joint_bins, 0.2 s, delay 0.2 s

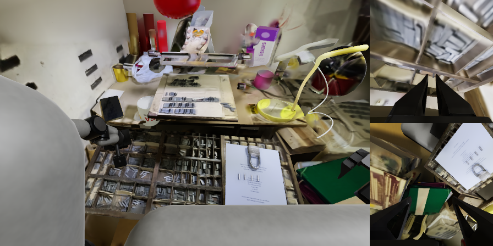R joints -75 119 -92 -129 -26 -24 -54, 220 -364 122, 0 -1 -100, 87 49 0, 89. L joints -50 53 -78 -75 -72 -17 -24, 505 337 -76, 39 10 -92, -29 96 -2, 16. Torso joints 520. Base. Camera 64 61 522, 69 0 -72, 0 -100 0

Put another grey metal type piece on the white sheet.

128 128 128 128 128 128 128 253 130 125 130 132 126 128 130 25 128 128 128 128
